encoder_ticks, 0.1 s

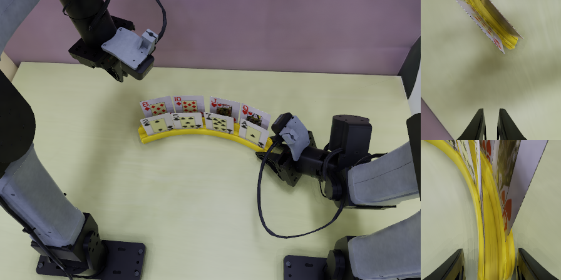R joints 2 91 10 36 -46 -35, 252 -100 21, 47 74 -49, 84 -54 0, 42. L joints -4 104 98 -86 4 111, 321 197 173, -5 -7 -100, -91 41 1, 12. Camera -39 -24 611, 46 7 -89, 8 -100 -4
2072,3080,2160,2457,1526,1647,42,2007,3231,3162,1064,2099,3309,12

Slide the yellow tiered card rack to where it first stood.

2070,3090,2163,2452,1538,1643,42,2007,3231,3162,1064,2099,3309,13
